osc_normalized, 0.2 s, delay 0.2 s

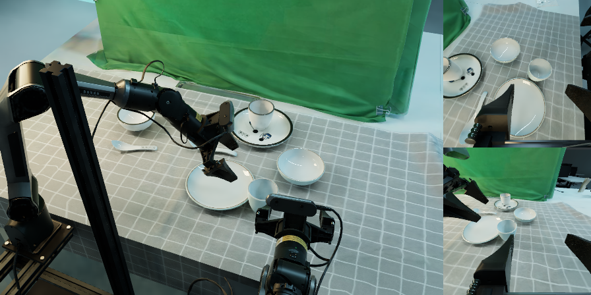R 172 -268 139, 93 15 -33, 17 -99 3, 99. L 263 -90 141, 21 -62 -76, -95 -32 -1, 99. Camera -417 -340 838, 69 28 -67, 37 -93 0

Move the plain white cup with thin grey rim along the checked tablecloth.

[0.000, 0.000, 0.000, 0.000, 0.000, 0.000, -1.00, 0.001, 0.005, 0.005, -0.004, -0.003, -0.003, -1.00]
